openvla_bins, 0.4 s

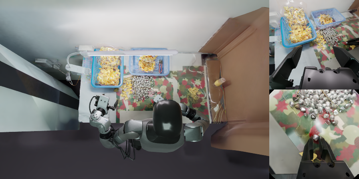R 145 87 1127, -46 -19 87, 65 -74 18, 12. L -139 51 963, 35 -59 73, 92 38 -13, 82. Camera 1129, 0 -22 -98

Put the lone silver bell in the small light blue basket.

129 124 117 128 127 128 0 128 128 128 128 128 128 255
